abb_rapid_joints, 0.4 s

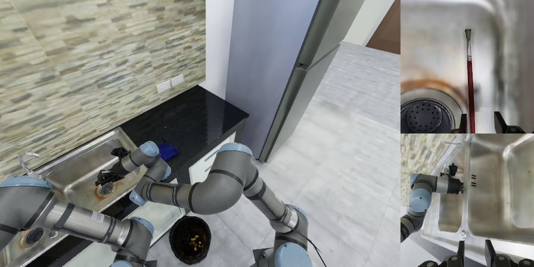R joints -28 -134 -78 -3 127 54, 374 468 121, -23 86 -45, 33 -36 -87, 26. L joints -12 -132 -87 -61 79 41, 320 894 -151, 15 -21 -97, 59 -77 26, 34. Camera -53 5 872, 68 -3 -73, -8 -100 -3
T_ROB_R: MoveAbsJ [-27.9,-133.6,-78.4,-2.5,127.4,53.9], vmax, fine, tool0;
T_ROB_R: g_MoveTo 26.4;
T_ROB_L: MoveAbsJ [-12.3,-132.3,-86.8,-60.9,78.8,40.9], vmax, fine, tool0;
T_ROB_L: g_MoveTo 34.5;

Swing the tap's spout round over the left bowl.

T_ROB_R: g_MoveTo 26.2;
T_ROB_L: MoveAbsJ [-15.4,-126.1,-79.3,-69.3,79.5,26.0], vmax, fine, tool0;
